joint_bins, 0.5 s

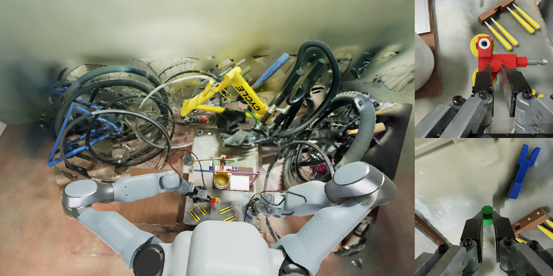R joints -116 -54 32 136 -99 5 -10, 235 -167 34, 8 32 -94, -94 33 3, 11. L joints 149 29 -82 -121 -44 8 32, 254 36 81, -15 -67 -72, -98 22 0, 11. Camera 79 34 1187, 46 3 -89, 5 -100 -1

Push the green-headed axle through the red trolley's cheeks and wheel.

141 130 158 122 219 152 150 0 128 128 128 128 128 128 128 0
